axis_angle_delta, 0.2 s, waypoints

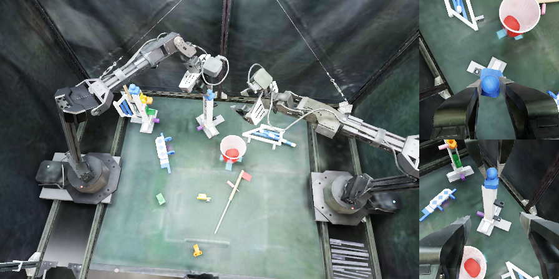R 230 -53 305, 41 74 -53, 88 -48 0, 60. L 288 46 257, -19 -48 -86, -92 40 -2, 21. Camera -229 14 984, 42 2 -91, 8 -100 1

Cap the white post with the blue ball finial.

right position: 0.0 0.0 0.0; gripper: 6.1
left position: -0.1 0.0 0.0; rotation: 0.03 -0.01 1.00 11.0; gripper: 0.0
